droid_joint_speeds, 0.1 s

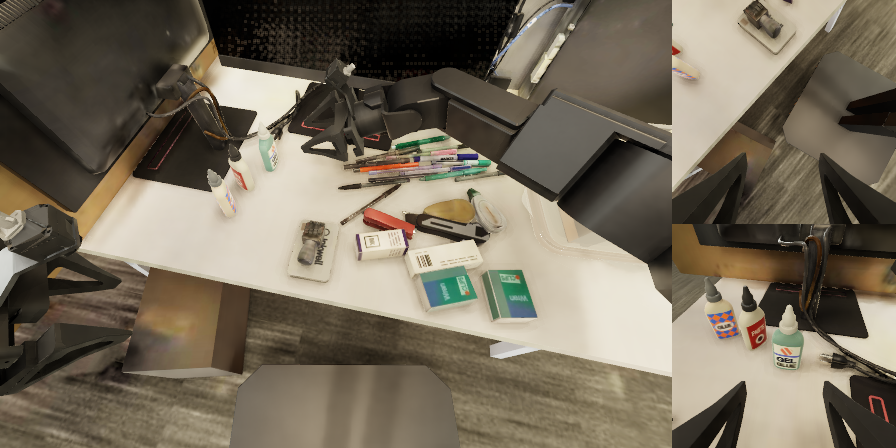R joints -57 15 68 -55 -46 51 8, 620 73 84, 3 93 -37, 100 -3 1, 60. L joints -38 -68 27 145 72 -19 -68, 292 243 171, 24 -43 -87, -87 -50 0, 56. Torso joints 100. Base. Camera 219 26 461, 50 0 -87, 0 -100 0

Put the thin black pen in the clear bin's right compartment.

[0.00, 0.00, 0.00, 0.00, 0.00, 0.00, 0.00, 0.42, 0.00, 0.00, 0.00, 0.00, 0.00, 0.00, 0.00, 0.43, 0.000, 0.000, 0.000, 0.00]
